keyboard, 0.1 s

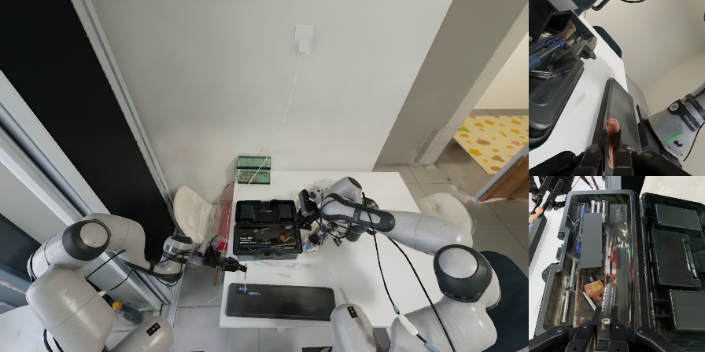R 158 981 616, -58 82 -3, -2 2 100, 14. L -71 1052 439, 96 16 -24, -3 -77 -64, 10. Camera 1146, 1 73 69, 100 -2 0

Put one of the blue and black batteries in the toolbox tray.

R> f2 w1 x14 L> x10
